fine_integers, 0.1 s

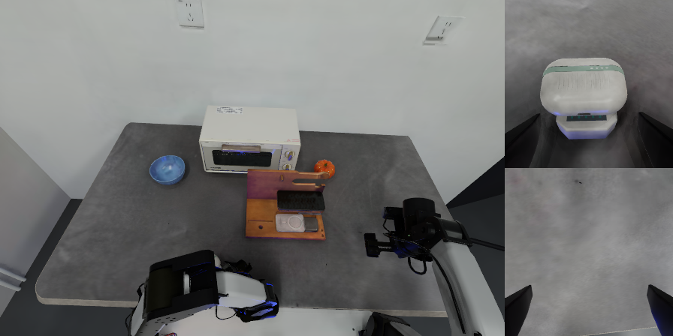R 202 -351 138, 23 -10 -97, -8 -99 9, 87. L 167 135 18, 63 54 -56, 65 -76 0, 73. Camera -70 46 812, 64 -1 -77, 2 -100 3
20206,-35082,13844,30241,-1006,3635,8703,16739,13532,1839,-23642,-8651,-12557,7273

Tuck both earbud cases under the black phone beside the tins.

20206,-35087,13850,30238,-1006,3635,8777,16513,13666,1779,-22588,-8469,-13909,7396
